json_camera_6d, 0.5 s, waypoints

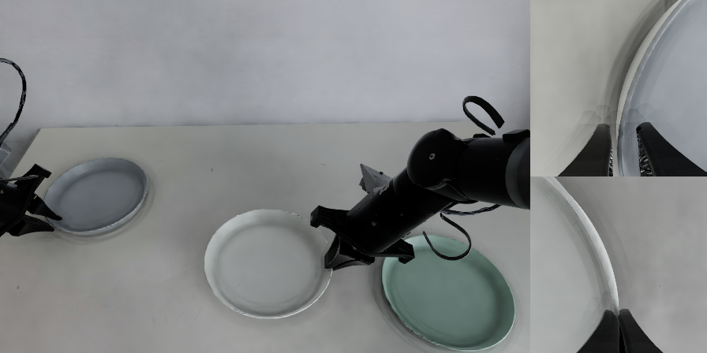R 94 116 529, -45 59 67, 89 38 25, 3. L -356 73 634, 30 37 88, 53 -83 17, 17. Camera 523, -1 -70 -71
{"right": {"position": [0.094, 0.116, 0.529], "rotation": [0.107, -0.709, 0.697, 0.888, 0.383, 0.254], "gripper": 0.003}, "left": {"position": [-0.356, 0.073, 0.634], "rotation": [-0.796, -0.411, 0.444, 0.525, -0.834, 0.170], "gripper": 0.017}}

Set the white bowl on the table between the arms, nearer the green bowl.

{"right": {"position": [0.094, 0.141, 0.547], "rotation": [0.110, -0.698, 0.708, 0.885, 0.393, 0.249], "gripper": 0.000}, "left": {"position": [-0.356, 0.073, 0.634], "rotation": [-0.796, -0.411, 0.444, 0.525, -0.834, 0.170], "gripper": 0.018}}
